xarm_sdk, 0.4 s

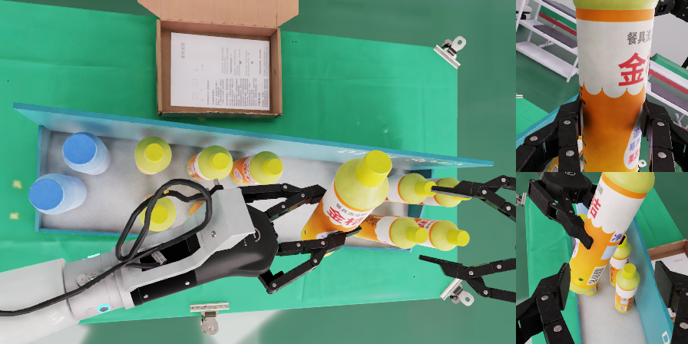R 414 -131 468, 21 82 -53, 97 -25 -2, 71. L 427 -51 414, 22 -97 0, -88 -20 43, 45. Camera 464 180 889, 2 -26 -96, -3 -96 26
right.set_servo_cartesian([414.0, -130.5, 468.4, -178.1, -57.9, 73.6])
right.set_gripper_position(565)
left.set_servo_cartesian([426.9, -50.5, 413.7, 89.6, -64.6, 13.2])
left.set_gripper_position(353)

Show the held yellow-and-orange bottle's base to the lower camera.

right.set_servo_cartesian([412.5, -139.1, 473.0, -179.5, -41.3, 74.6])
right.set_gripper_position(567)
left.set_servo_cartesian([426.8, -50.4, 413.0, 90.0, -15.5, 12.7])
left.set_gripper_position(256)
